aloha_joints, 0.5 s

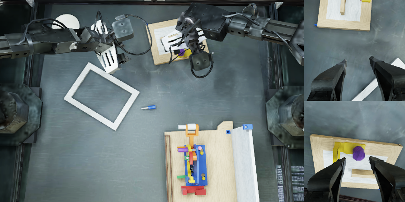R joints -31 21 6 1 63 -142, 222 -97 60, -1 -1 -100, -36 93 -1, 39. L joints 28 1 35 -11 20 16, 190 92 99, 20 -53 -82, -94 -35 0, 39. Camera -122 3 857, 20 0 -98, 1 -100 0
[0.491, 0.012, 0.610, -0.189, 0.352, 0.285, 0.64, -0.541, 0.361, 0.105, 0.016, 1.106, -2.475, 0.63]

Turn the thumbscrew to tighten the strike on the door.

[0.498, 0.037, 0.608, -0.173, 0.356, 0.269, 0.65, -0.545, 0.356, 0.087, 0.020, 1.109, -2.472, 0.64]
